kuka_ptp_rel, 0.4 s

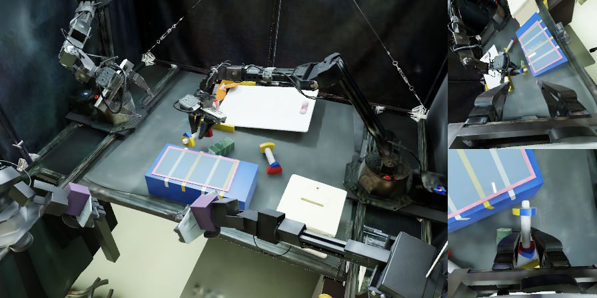R joints -5 41 -31 26 70 -82, -51 113 77, -39 19 -90, 32 94 6, 20. L joints -66 -21 32 50 79 -49, -160 219 244, 24 -71 -66, -81 23 -54, 62. Camera -799 -279 800, 68 27 -68, 37 -93 0

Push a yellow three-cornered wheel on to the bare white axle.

R: PTP_REL {A1 3.28, A2 -0.97, A3 4.22, A4 -10.46, A5 -8.96, A6 1.15}
R: GRIP(0.0)
L: GRIP(62.2)
